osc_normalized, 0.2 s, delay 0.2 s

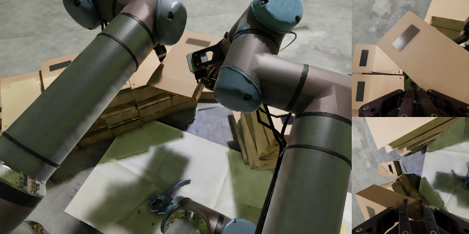R 394 -224 409, 45 12 -89, -81 46 -35, 30. L 500 -108 413, 5 -23 -97, -99 -14 -2, 1. Camera -46 -39 871, 57 -12 -81, -20 -98 0

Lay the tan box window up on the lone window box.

[0.055, -0.050, 0.010, -0.001, -0.002, 0.006, 0.32, 0.048, -0.048, 0.016, -0.001, -0.008, 0.013, 0.99]
